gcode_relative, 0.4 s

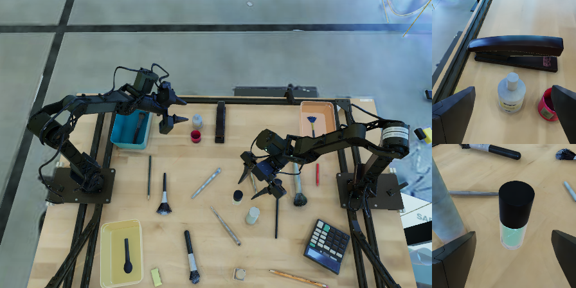R -15 -76 70, -52 65 -56, 78 62 1, 62. L 254 154 109, 12 -81 -57, -99 -14 0, 63. Camera -297 22 1046, 41 1 -91, 2 -100 0

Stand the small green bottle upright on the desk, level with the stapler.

T1 G91 G1 X-8.8 Y12.2 Z-15.5 A0.0 B0.0 C0.0 S63.1
T2 G91 G1 X0.0 Y0.0 Z0.0 A0.0 B0.0 C0.0 S63.4
